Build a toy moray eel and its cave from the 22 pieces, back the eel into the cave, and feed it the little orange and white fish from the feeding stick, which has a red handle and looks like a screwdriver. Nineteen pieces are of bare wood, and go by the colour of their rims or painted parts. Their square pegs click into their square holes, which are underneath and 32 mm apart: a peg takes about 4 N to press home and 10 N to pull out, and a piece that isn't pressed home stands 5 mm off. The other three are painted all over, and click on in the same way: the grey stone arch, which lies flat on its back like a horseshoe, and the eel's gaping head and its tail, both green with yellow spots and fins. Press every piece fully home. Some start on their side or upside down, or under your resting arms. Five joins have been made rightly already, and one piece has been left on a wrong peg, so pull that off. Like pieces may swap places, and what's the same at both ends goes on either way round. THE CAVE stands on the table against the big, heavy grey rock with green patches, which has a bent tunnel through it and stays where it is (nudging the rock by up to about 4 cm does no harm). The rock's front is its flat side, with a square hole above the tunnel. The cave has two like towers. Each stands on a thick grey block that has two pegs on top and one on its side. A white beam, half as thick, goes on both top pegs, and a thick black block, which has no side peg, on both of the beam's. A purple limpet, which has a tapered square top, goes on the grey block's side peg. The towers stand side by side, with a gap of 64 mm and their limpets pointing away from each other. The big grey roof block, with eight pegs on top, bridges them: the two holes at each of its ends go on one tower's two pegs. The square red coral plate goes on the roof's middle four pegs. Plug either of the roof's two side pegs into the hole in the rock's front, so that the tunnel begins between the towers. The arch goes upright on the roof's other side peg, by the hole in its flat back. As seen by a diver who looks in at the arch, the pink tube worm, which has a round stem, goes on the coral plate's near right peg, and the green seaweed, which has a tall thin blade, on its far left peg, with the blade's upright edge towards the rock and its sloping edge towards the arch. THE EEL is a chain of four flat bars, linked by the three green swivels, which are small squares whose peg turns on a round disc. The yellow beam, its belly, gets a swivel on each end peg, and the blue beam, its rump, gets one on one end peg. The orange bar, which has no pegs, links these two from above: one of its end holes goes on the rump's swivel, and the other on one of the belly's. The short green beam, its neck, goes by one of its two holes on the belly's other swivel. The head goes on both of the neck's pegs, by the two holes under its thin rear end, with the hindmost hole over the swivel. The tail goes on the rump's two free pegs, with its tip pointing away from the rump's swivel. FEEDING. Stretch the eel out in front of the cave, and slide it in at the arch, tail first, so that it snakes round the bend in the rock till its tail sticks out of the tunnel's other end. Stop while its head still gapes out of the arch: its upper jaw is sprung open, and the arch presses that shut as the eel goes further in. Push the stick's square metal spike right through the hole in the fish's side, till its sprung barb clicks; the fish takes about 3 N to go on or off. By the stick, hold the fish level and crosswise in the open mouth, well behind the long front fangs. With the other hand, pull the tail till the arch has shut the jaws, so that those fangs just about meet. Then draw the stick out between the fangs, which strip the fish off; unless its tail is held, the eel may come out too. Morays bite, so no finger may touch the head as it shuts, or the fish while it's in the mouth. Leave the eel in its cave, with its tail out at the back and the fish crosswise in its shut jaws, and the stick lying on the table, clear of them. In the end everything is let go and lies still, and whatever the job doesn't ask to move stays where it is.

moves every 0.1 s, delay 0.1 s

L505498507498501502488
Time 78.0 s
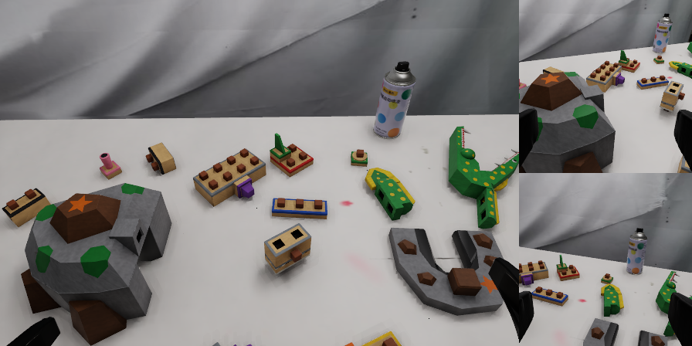C543 R564562292476511596597498524100 L446567286540521589591497460100

L511496514496502504488
L517496526494502507493
L520493534494503508500
L521493536495503507500
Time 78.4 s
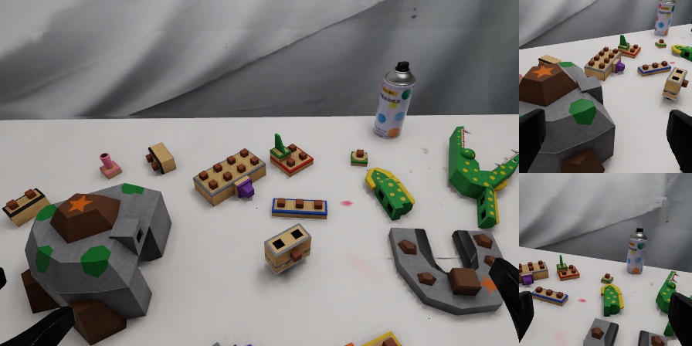C543 R564562292476511596597498524100 L450570292539534586591501458089

L519494539496502507500
L518496541495502508500
L517498543495502509500
L512497531497502506500
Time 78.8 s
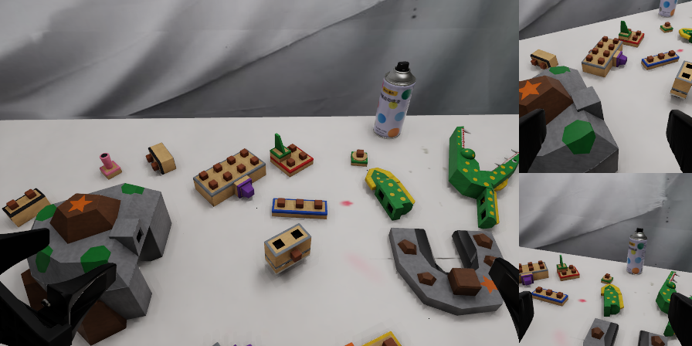C543 R564562292476511596597498524100 L456570304537545581590507456089

L509500532496501507500
L508504536493500508500
L509505543492500510500
L508509544490500510500
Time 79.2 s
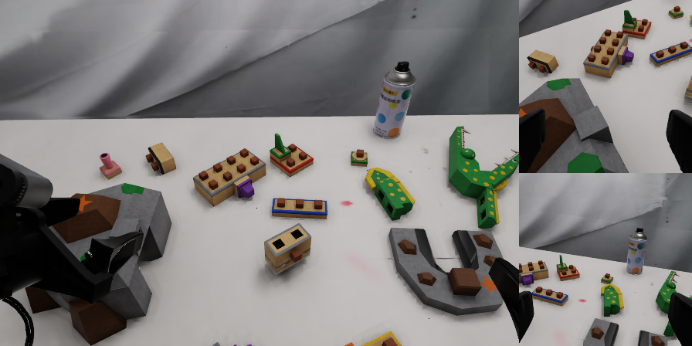C543 R564562292476511596597498524100 L459572313533553578588512454089

L507512543489500511500
L506511540490501511500
L506514539488502510500
L507516539487502510500
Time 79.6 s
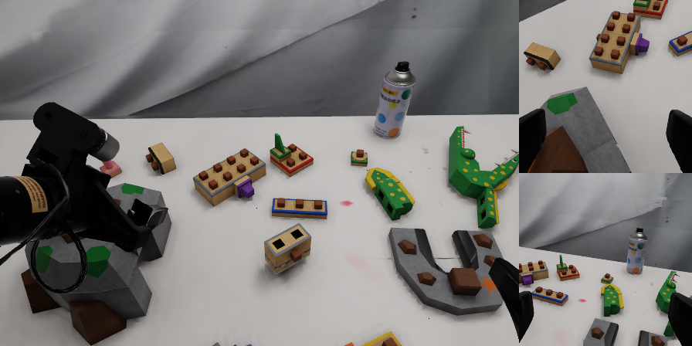C543 R564562292476511596597498524100 L461576327526566571586518452089

L507515536488502509500
L508516535488503508500
L509518536487504508500
L510517532488505507500
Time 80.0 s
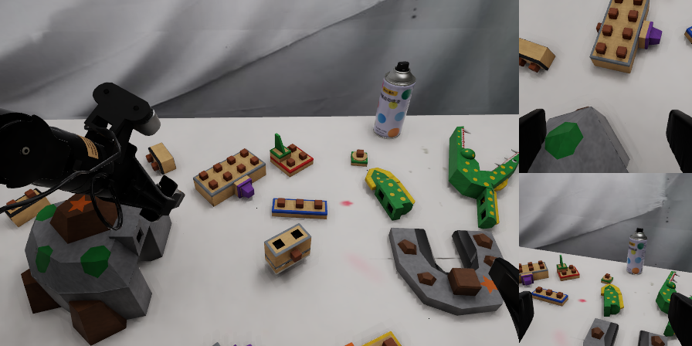C543 R564562292476511596597498524100 L464582339521578560583519447089

L512518530487506505500
L515519530486508504500
L514516526487508503500
L516517524487509502500
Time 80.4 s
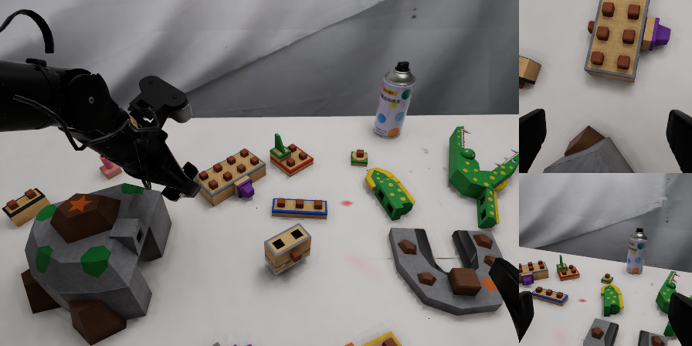C543 R564562292476511596597498524100 L468589350519587546577516438089

L517516523488510501500
L516515521489510500500
L513515516491508499500
L511513512493506499500
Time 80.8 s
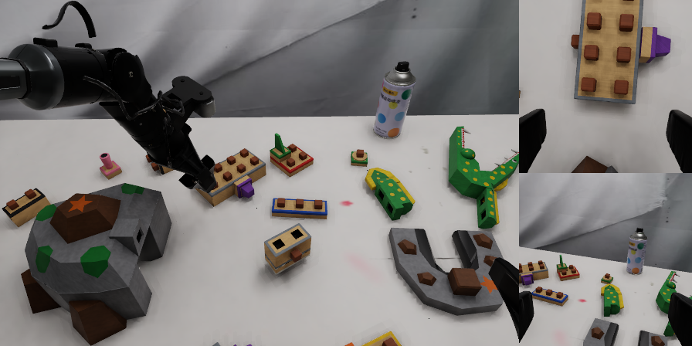C543 R564562292476511596597498524100 L473596358523592531569507428089

L509511510495505499500
L508508508496504498500
L506506506497503498500
L504504505498502499500
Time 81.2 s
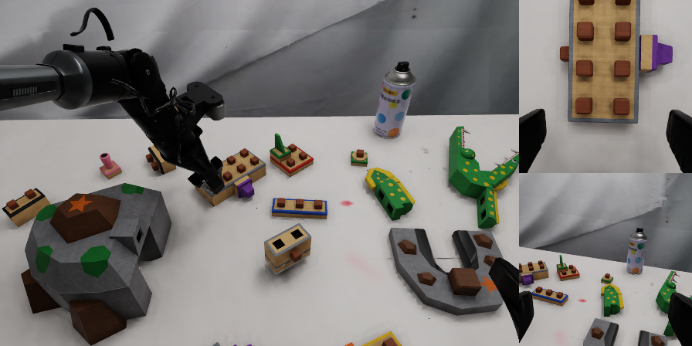C543 R564562292476511596597498524100 L476599360524593526565504424089

L504504504
L504505503
L505506502
L505505502
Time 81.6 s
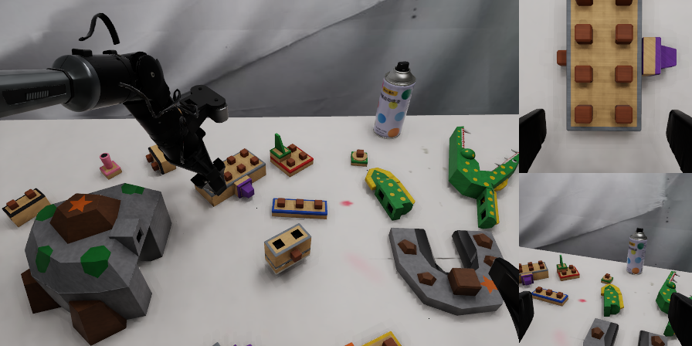C543 R564562292476511596597498524100 L476602361525594524565502424089

L505502503
L504499504
L504497504
L504497503
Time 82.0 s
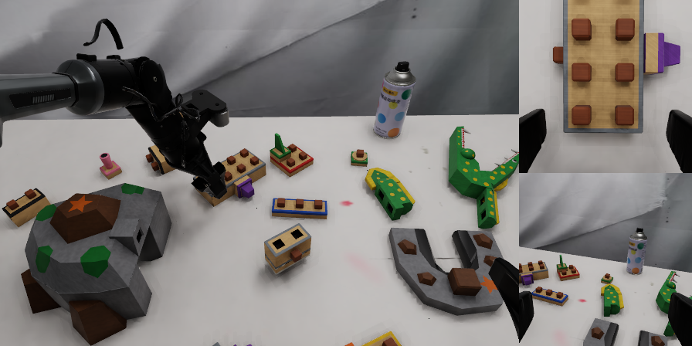C543 R564562292476511596597498524100 L476603361524594523565502424089

L504497503
L503497502
L503498502
hold
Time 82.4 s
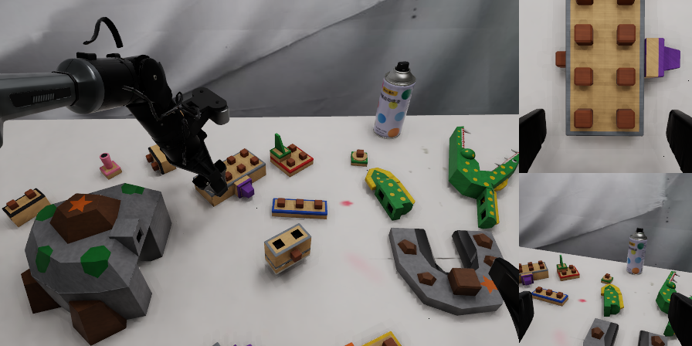C543 R564562292476511596597498524100 L476603362525594524565502424089

hold
hold
hold
L504505503500500499500
L506509506501500499500
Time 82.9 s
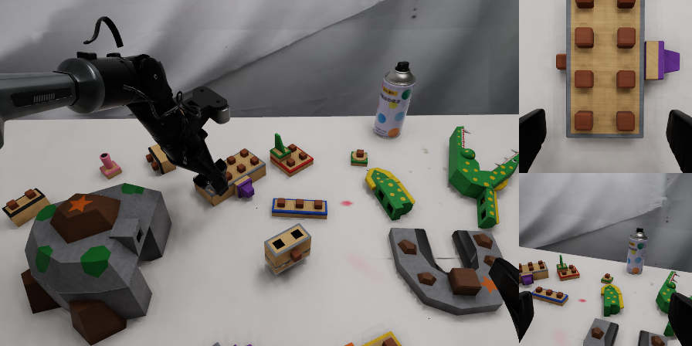C543 R564562292476511596597498524100 L477603362525594524565502424089

L506508506
L505509504
L504508503
L503508504
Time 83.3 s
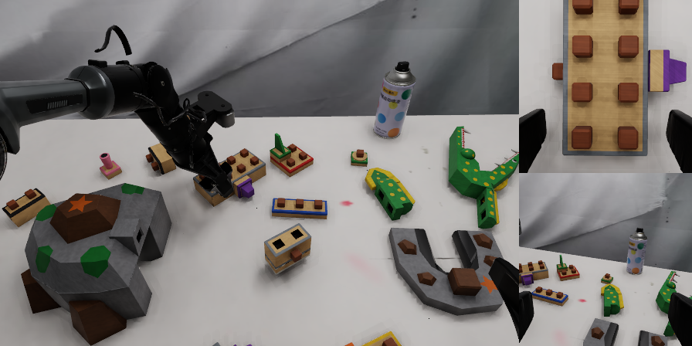C543 R564562292476511596597498524100 L479606364526593525565502424089

L503507503
L502507503
L502507502
L502506502
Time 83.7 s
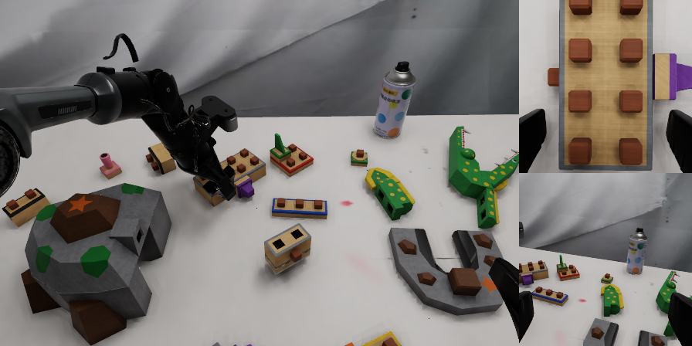C543 R564562292476511596597498524100 L479608365526593525565502424089

L502504501501500499490
L501501501501500499490
L500500500500500500495
L499501498
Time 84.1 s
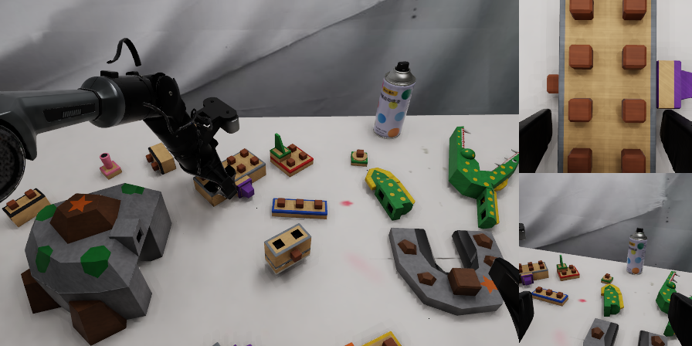C543 R564562292476511596597498524100 L480609366527593526565503424079

L499501498
L499501498
L499501498499501501491
L499501498499501500491
L499501499500501500495
hold
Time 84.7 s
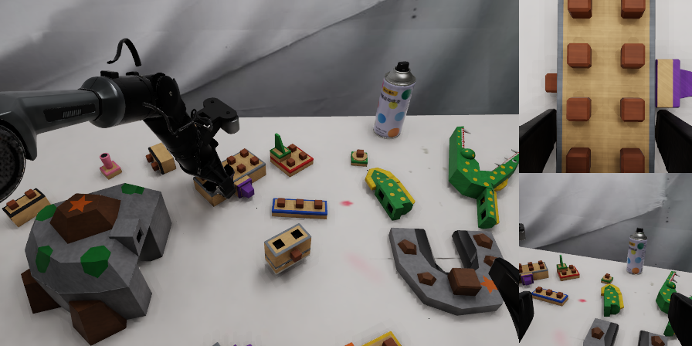C543 R564562292476511596597498524100 L480610366527593526565502424071

hold
hold
L499500500500499500481
L499500499500499500481
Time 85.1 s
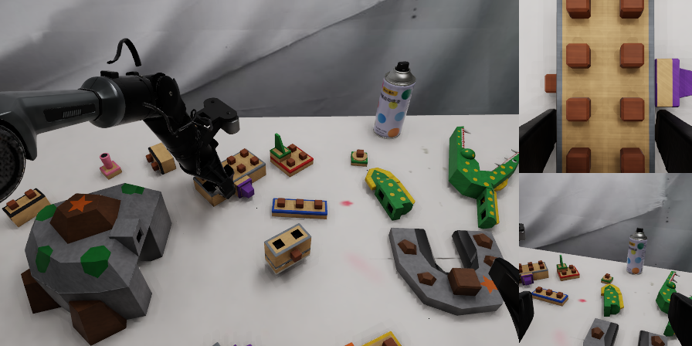C543 R564562292476511596597498524100 L480610366527593525564502423067

L500500499500499500490
L500500500500500500490
L499500500500500500490
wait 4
R499507506495501502460 L500491499
R498514512490501504460 L500482499
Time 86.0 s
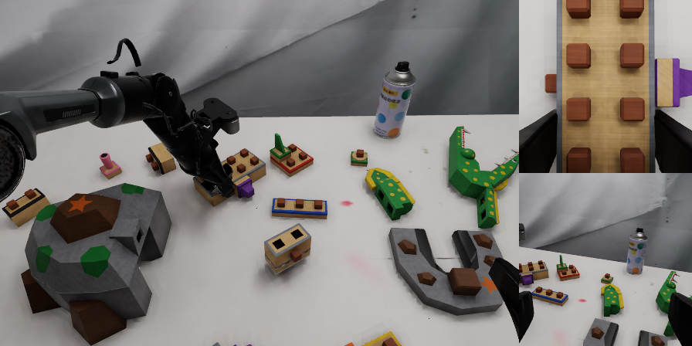C543 R564563292476512596597498524085 L480610365527593526564503423063

R496506507495499503469 L499471491499498499490
R493493499503497502488 L498459485499496498490
R493488496506496501500 L498459487501496497490
R494491498503497502500 L497463481501495496490
